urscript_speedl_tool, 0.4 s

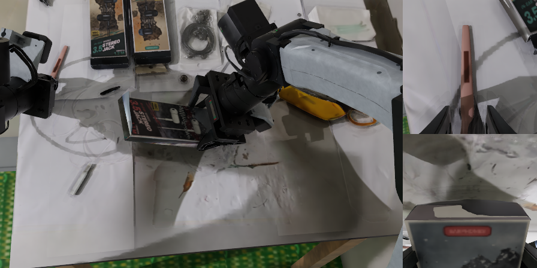R 31 657 297, -55 83 -15, 23 -2 -97, 70. L -249 689 392, 17 73 67, 97 0 -24, 29. Camera 713, 5 92 39, 100 -5 0

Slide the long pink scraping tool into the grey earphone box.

speedl(in_tool([0.000, 0.000, 0.000, 0.00, 0.00, 0.00]), a=5) # right
rq_move(84) # right
speedl(in_tool([-0.013, 0.001, 0.014, 0.00, 0.00, 0.00]), a=5) # left
rq_move(177) # left
